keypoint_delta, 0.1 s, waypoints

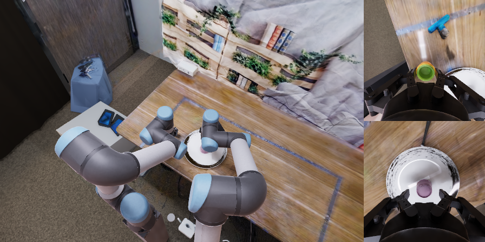R 138 1200 635, 0 100 0, 40 0 -92, 85. L -82 1176 636, -1 100 -1, 77 1 64, 52. Camera 1262, 0 83 55, 100 0 0

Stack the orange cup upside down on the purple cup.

R500500500498499504502499496 L501496500472499477533501528
